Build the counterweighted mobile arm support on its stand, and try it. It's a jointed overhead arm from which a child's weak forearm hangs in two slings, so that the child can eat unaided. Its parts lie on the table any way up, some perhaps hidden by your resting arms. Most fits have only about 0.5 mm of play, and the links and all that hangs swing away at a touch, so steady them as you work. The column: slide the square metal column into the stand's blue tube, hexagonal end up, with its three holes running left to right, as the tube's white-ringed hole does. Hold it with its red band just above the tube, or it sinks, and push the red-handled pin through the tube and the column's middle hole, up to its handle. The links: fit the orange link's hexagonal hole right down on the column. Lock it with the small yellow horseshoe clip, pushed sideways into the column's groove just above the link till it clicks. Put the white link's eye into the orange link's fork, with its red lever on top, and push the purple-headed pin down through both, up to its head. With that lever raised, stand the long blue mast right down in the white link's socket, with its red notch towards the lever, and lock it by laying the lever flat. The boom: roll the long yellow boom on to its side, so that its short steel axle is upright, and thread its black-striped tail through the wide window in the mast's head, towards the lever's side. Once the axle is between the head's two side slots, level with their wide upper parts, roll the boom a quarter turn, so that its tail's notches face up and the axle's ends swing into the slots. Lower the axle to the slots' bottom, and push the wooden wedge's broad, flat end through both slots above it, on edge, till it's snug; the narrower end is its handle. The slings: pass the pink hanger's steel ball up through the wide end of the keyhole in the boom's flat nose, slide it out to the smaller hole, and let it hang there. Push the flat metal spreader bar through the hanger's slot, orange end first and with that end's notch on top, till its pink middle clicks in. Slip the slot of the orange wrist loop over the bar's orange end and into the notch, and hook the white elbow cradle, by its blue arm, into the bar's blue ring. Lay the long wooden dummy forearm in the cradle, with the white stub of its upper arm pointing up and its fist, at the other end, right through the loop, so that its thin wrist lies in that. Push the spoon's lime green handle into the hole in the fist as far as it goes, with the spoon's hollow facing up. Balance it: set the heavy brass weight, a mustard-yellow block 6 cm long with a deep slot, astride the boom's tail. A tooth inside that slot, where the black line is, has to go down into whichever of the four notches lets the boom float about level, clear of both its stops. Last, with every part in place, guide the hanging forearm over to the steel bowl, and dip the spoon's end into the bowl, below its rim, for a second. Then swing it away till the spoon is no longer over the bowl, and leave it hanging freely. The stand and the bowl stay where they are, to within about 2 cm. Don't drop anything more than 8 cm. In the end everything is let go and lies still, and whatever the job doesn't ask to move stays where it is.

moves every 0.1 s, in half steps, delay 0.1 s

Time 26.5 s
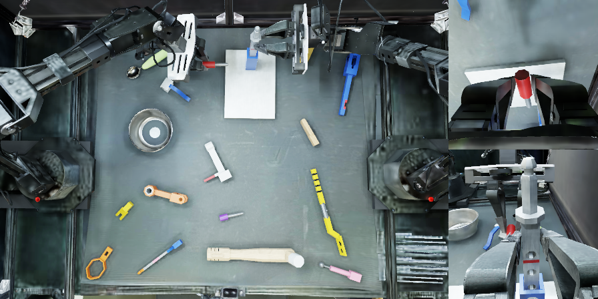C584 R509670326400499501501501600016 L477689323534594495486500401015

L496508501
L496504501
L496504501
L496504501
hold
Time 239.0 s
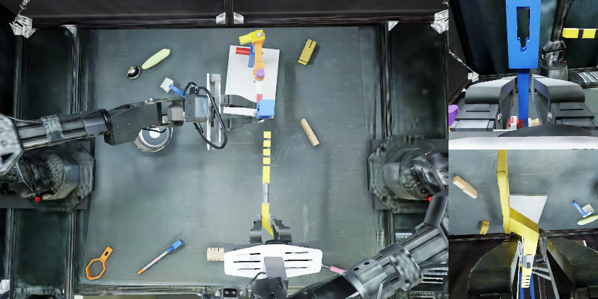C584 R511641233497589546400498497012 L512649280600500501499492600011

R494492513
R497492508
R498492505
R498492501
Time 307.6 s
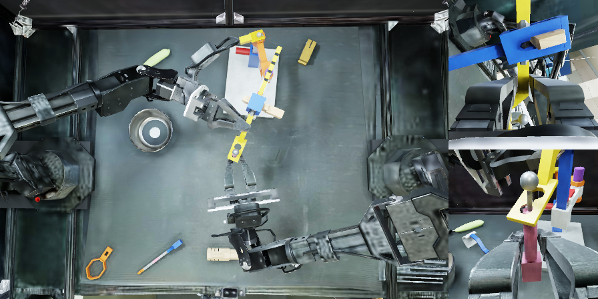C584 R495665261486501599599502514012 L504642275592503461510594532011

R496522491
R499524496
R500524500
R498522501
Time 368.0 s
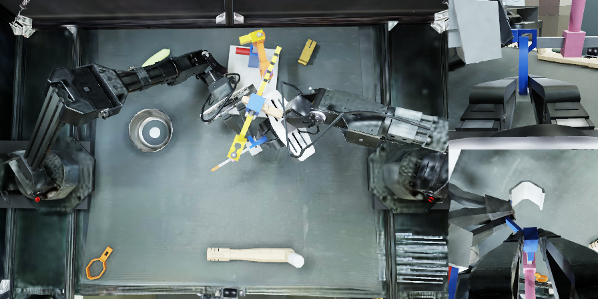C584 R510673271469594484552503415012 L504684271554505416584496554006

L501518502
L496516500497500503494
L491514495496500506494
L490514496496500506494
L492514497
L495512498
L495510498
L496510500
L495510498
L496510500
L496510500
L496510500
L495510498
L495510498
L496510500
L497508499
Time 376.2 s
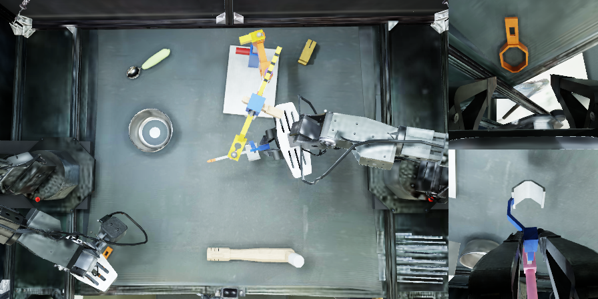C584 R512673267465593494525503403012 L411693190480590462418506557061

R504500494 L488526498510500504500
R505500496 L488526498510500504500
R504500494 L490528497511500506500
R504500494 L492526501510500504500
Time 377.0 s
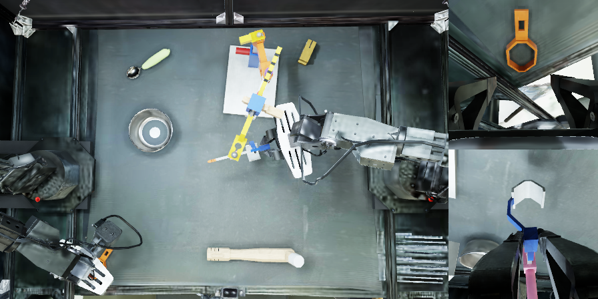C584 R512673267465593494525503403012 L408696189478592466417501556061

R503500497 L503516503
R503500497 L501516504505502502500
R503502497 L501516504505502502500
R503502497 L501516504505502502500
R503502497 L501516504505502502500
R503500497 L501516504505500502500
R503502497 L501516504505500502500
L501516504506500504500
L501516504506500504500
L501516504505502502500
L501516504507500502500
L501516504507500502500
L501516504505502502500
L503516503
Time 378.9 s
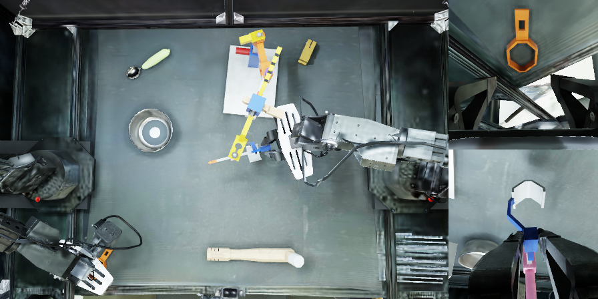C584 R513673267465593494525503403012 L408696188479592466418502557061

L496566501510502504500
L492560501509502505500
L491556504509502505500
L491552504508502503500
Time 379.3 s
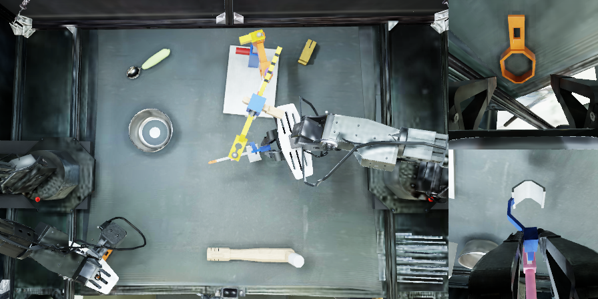C584 R513673267465593494525503403012 L408703186478592468418500557061

L491542506508500503500
L490536508506500504500
L491536510506502504500
L491538510508502503500
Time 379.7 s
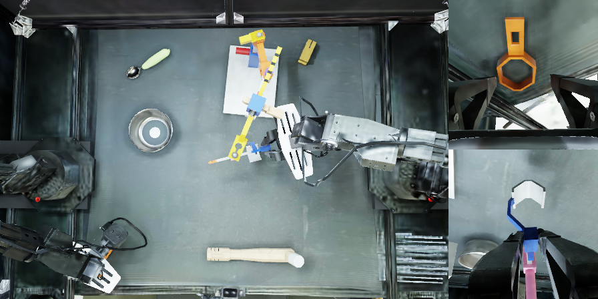C584 R513673267465593494525503403012 L408707185478592468417500556061

L491534510508502503500
L491528510508502503500
L492524512506502504500
L494522511506502504500
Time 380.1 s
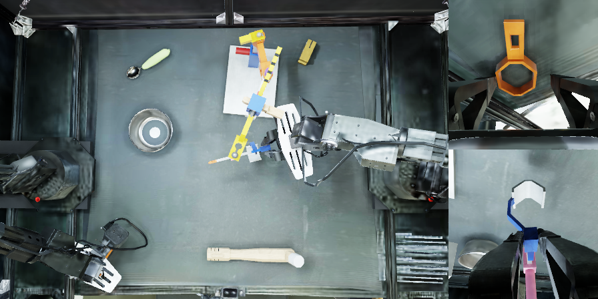C584 R513673267465593494525503403012 L407709185478592468418500557061

L494514511505500502500
L493508509503500501500
L493508509
L493512509
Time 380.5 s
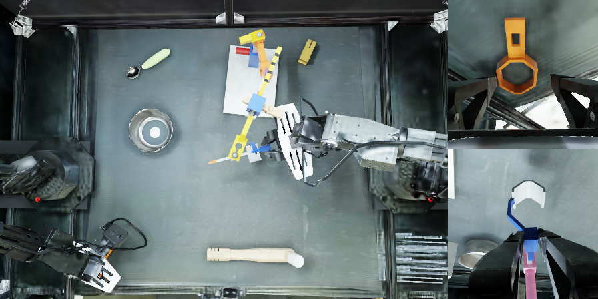C584 R513673267465593494525503403012 L407708185479592467417501556061

L494516511506502504500
L494516511506502504500
L496516510505502502500
L496518510505500502500
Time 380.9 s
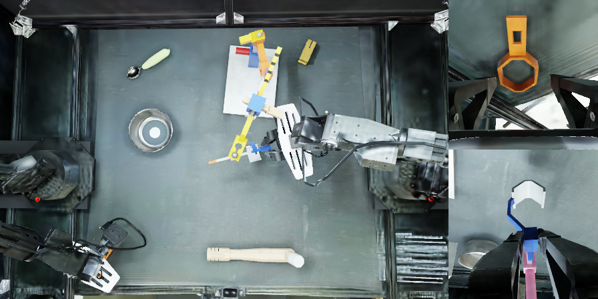C584 R513673267465593494525503403012 L407708185479592466417501556061

L496518510505500502500
L496518510505502502500
L496516510505502502500
L496516510506502504500
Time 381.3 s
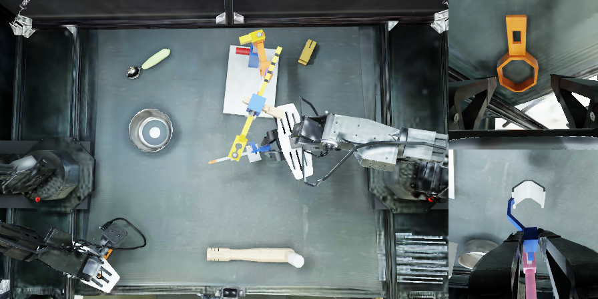C584 R513673267465593494525503403012 L407708185479592466417502556061

L496516510506500504500
L496516512507500502500
L496518512507502502500
L497518510505502502500
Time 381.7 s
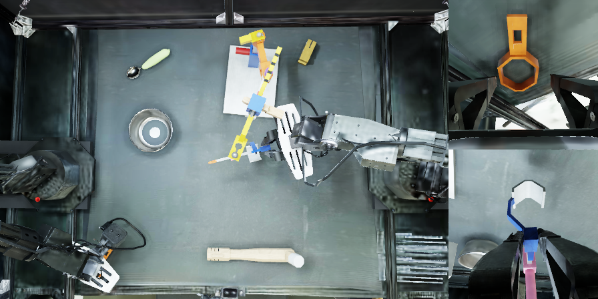C584 R513673267465593494525503403012 L407708185479591466417502556061

L494524513508502503500
L494530517510502504500
L494530517510502504500
L494528517510502504500
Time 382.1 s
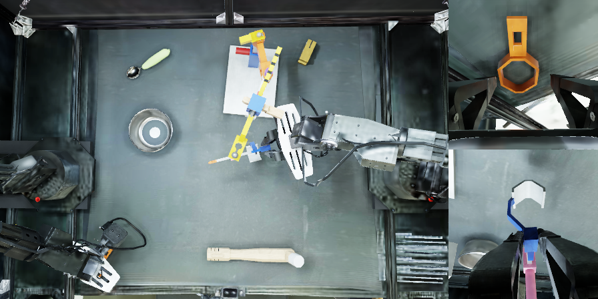C584 R513673267465593494525503403012 L407708185478592466417501556061

L495526515510502504500
L496520512508500503500
L495514509505500502500
L496508506
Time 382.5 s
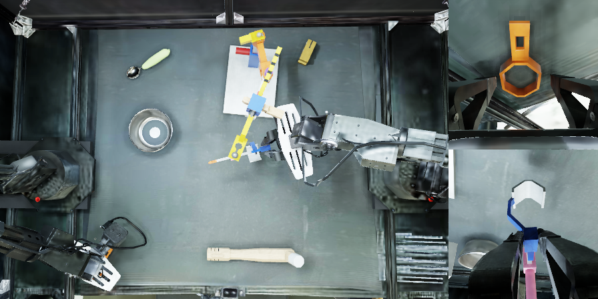C584 R513673267465593494525503403012 L406709186478592468418500557061

L498506505503500501500
L497510508
L497512508
L497514510
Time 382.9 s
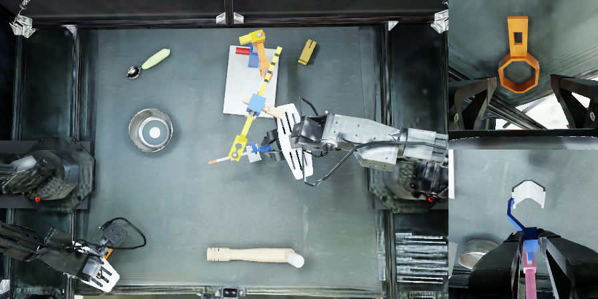C584 R513673267465593494525503403012 L407708185479592466417501556061

L496516510505502502500
L496518510505502502500
L496518510506502504500
L496516510506500504500
L496518512506500504500
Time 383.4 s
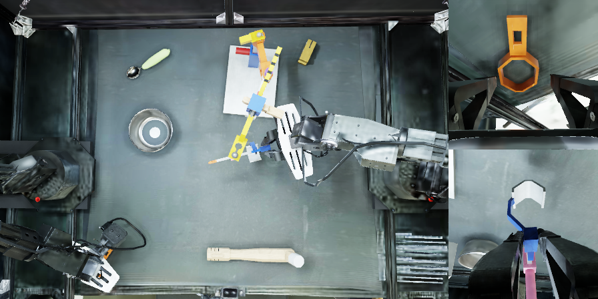C584 R513673267465593494525503403012 L407708185479592466417502556061

L496518510505500502500
L496518512505502502500
L497516510505502502500
L496518512508502503500
L496518512508500503500
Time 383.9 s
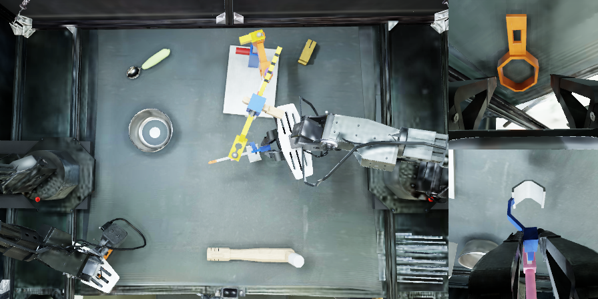C584 R513673267465593494525503403012 L407708185479591466418502557061

L496518512508500503500
L498518512505500502500
L496518512506500504500
L497512508505500502500
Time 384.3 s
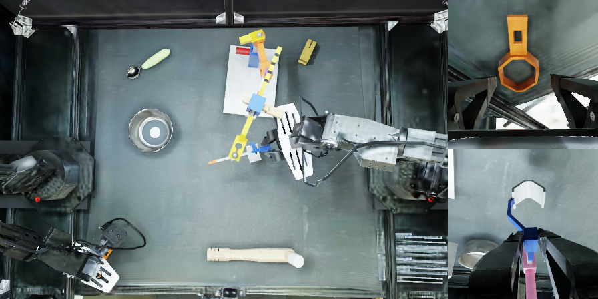C584 R513673267465593494525503403012 L406708185479592466417502556061

L498506505503502501500
L498508505
L497512508
L497516510505500502500
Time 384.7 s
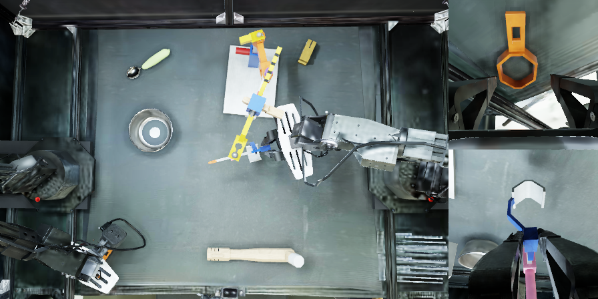C584 R513673267465593494525503403012 L407707184479591465417503556061

L497516510505500502500
L497516510505500502500
L497516510505500502500
L497516510505502502500
L497516510507502502500
L497518510508502503500
L496518510506502504500
L497518510506500504500
L497518510505500502500
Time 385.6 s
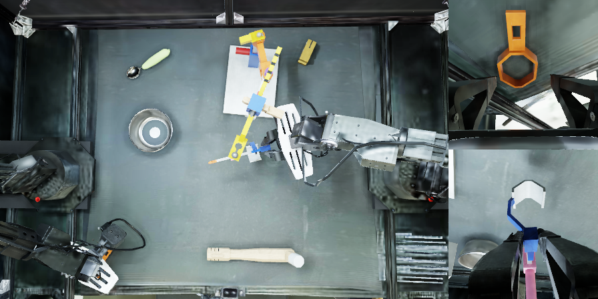C584 R513673267465593494525503403012 L406706184479591465417503556061

L497518510507500502500
L497518510507500502500
L497518510505502502500
L497518510506502504500
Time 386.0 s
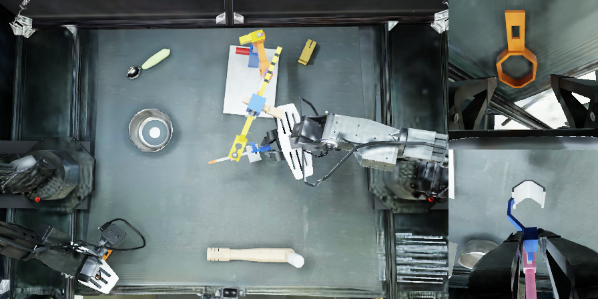C584 R513673267465593494525503403012 L407706184479591465417503556061

L496522512508502503500
L494528517510502504500
L495528515510502504500
L497524514508500503500
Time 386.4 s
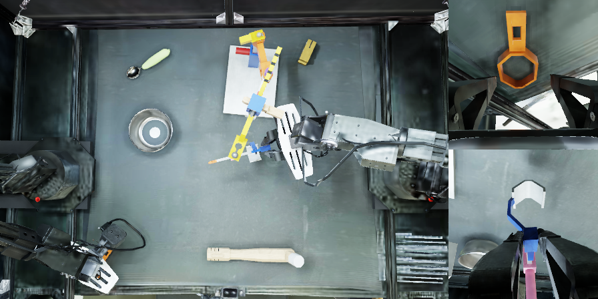C584 R513673267465593494525503403012 L406707185479591465418502557061

L496522512508500503500
L498520512508500503500
L496520512508500503500
L496520512508500503500
L496520512508502503500
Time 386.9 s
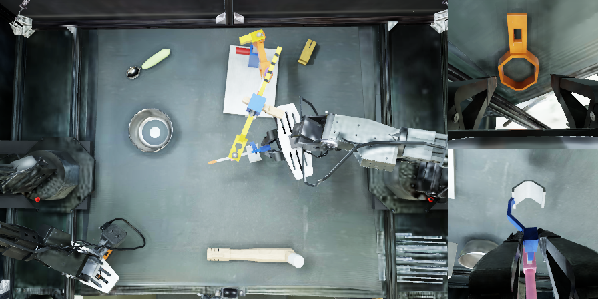C584 R513673267465593494525503403012 L406707185479591466417502556061

L496520512508502503500
L496520512506500504500
L496520510506500504500
L498520512506500504500
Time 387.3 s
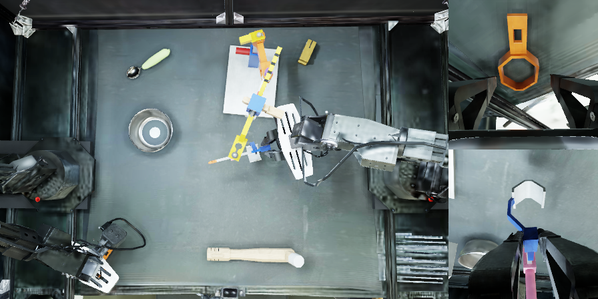C584 R513673267465593494525503403012 L406707185479591466417502556061

L496520512508502503500
L496520512508502503500
L496522512508502503500
L496520512508500503500
L496520512508500503460
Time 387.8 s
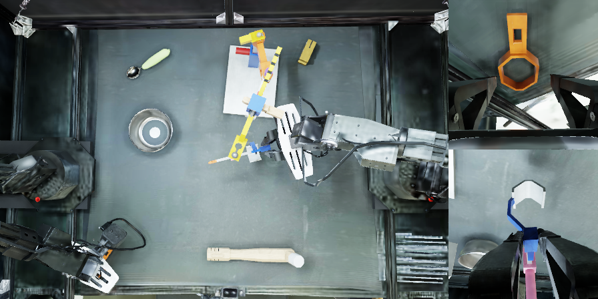C584 R513673267465593494525503403012 L406707185478591466418502557061

L496520512506500504460
L496518510506500504460
L496520512508502503460
L496520512508502503460
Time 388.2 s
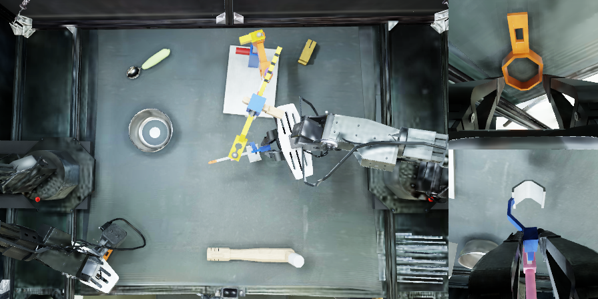C584 R513673267465593494525503403012 L406707185478591466418502556043

L496520512508500503460
L496520512506500504490
L496520512506500504490
L496520512508500503490
L496520512508500503490
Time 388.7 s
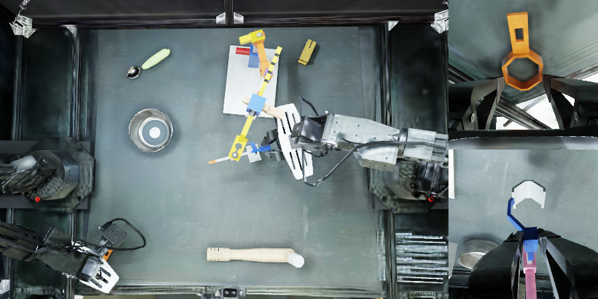C584 R513673267465593494525503403012 L406707185478591466418502557043

L496520512508502503490
L496520512508500503490
L496520512508500503490
L496520512506500504490
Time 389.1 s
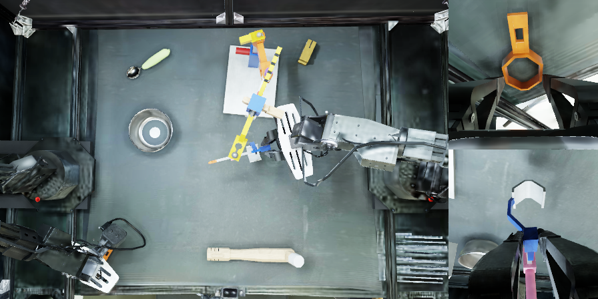C584 R513673267465593494525503403012 L406707185478591466417502556043

L496520512506502504490
L496520512508502503490
L496520512508500503490
L496520512508500503490
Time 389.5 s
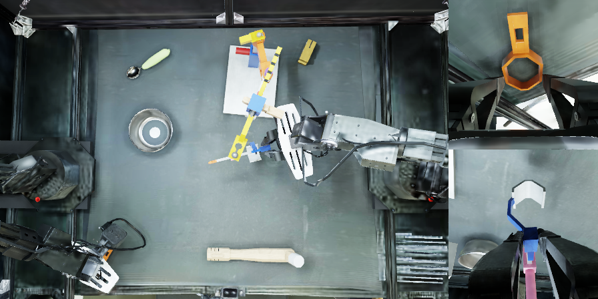C584 R513673267465593494525503403012 L406707185478591466418502557043

L498520512506500504490
L496520512506500504490
L496520512508500503514
L496520512508500503514
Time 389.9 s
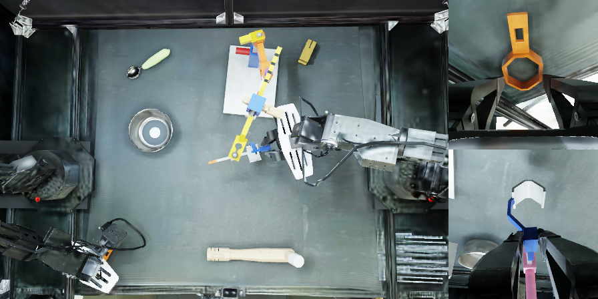C584 R513673267465593494525503403012 L406707185478591466418502557043

L496520512508502503513
L496520512508500503500
L496520512508500503500
L496520512508502503500
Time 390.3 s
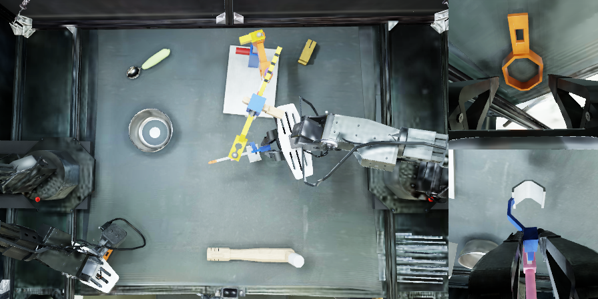C584 R513673267465593494525503403012 L406707185478591466417502556056

L496520512506502504500
L499522513506500504500
L497524514508500503500
L500528517508500503500
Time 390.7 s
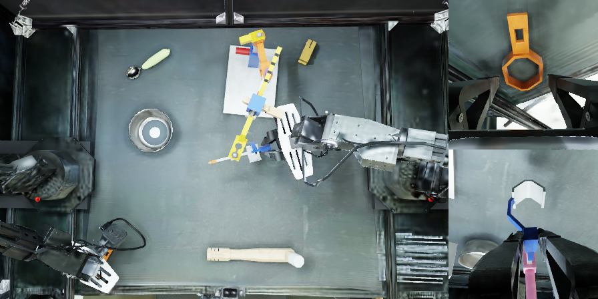C584 R513673267465593494525503403012 L406707185478591466418502557056

L501534519508500503500
L501532519506500504500
L501530519506498504500
L500526517508498503500
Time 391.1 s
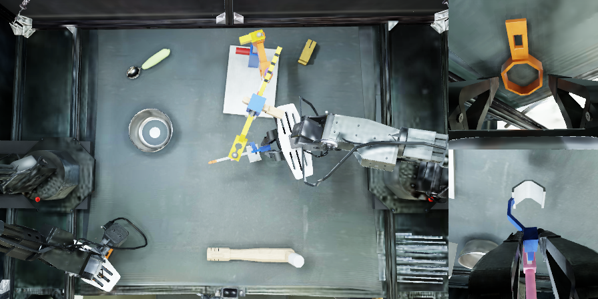C584 R513673267465593494525503403012 L407709185478591466418502557056

L498524516508498503500
L498522516508500503500
L496522517509500505500
L497520514509500505460
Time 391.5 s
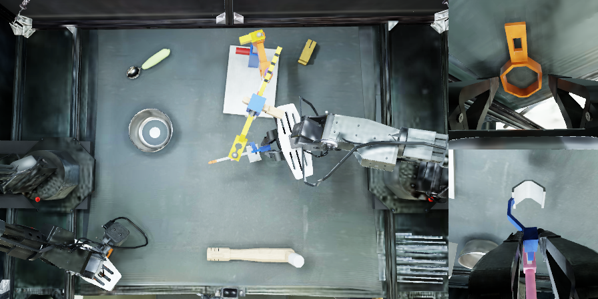C584 R513673267465593494525503403012 L407709185479591465418503557056

L497520514508500503460
L497520514506498504460
L497520514506500504460
L499520513506500504460
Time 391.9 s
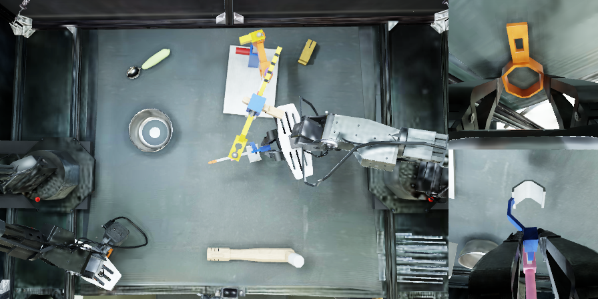C584 R513673267465593494525503403012 L407710185478591466418502557043

L499520513508500503490
L499520513508498503490
L497520514508500503490
L497520514508500503490
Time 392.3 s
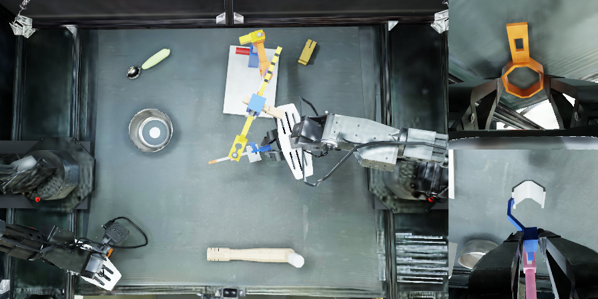C584 R513673267465593494525503403012 L407710185478591466418502557043

L497520514508500503490
L497520514506500504490
L498520516508500503490
L498520516508500503490
L497520514508500503490
L497520514506500504490
L497520514506500504490
L498520516508500503490
